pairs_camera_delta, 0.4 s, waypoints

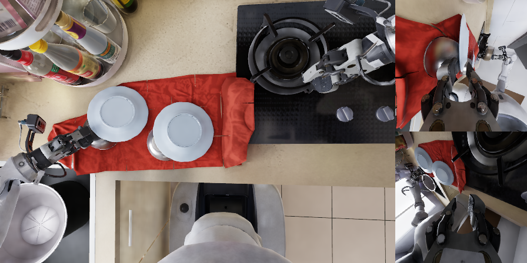R 243 -111 499, -51 22 83, 86 10 50, 29. L -318 3 670, 75 -54 39, 26 -29 -92, 19. Camera 700, -12 -2 -99

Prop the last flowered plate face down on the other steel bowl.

R: position x=+0 y=+0 z=+0 rotation rx=+0.0 ry=-0.1 rz=+0.0 grip=+1 | L: position x=-27 y=+20 z=-11 rotation rx=-0.4 ry=+0.1 rz=-0.2 grip=+5
